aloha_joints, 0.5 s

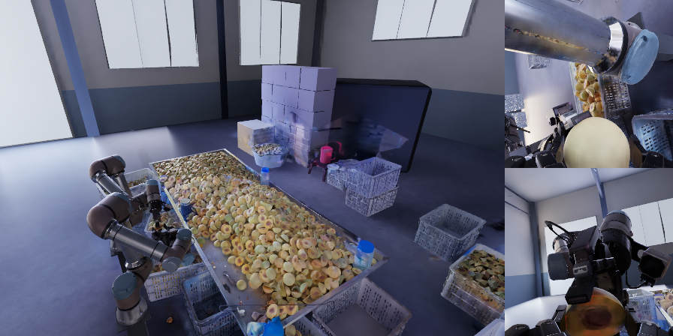R joints 53 -99 125 -17 -52 3, 229 -107 749, -26 96 12, 95 28 -15, 64. L joints 28 -108 131 -161 -118 -62, 228 -108 745, -9 -81 -57, 17 56 -81, 72. Camera 106 -1429 1685, 45 79 -41, 87 -50 0
[0.489, -1.893, 2.281, -2.817, -2.059, -1.079, 0.82, 0.931, -1.722, 2.179, -0.292, -0.908, 0.059, 0.73]

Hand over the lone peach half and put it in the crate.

[0.489, -1.890, 2.281, -2.821, -2.059, -1.079, 0.73, 0.931, -1.722, 2.179, -0.292, -0.908, 0.059, 0.73]
